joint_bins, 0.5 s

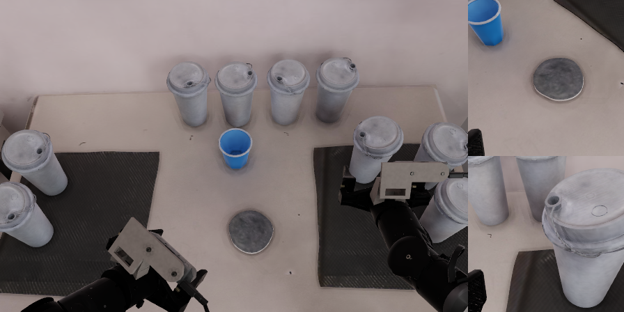R joints 16 76 -32 51 -20 -42, 369 -244 157, 90 1 -44, -1 -100 -4, 93. L joints -44 53 -36 2 25 -4, 210 91 201, 56 -52 -65, -68 -74 0, 93. Camera -2 -14 848, 52 2 -86, -1 -100 -3

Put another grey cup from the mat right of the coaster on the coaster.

143 151 124 148 100 132 255 128 128 128 128 128 128 255
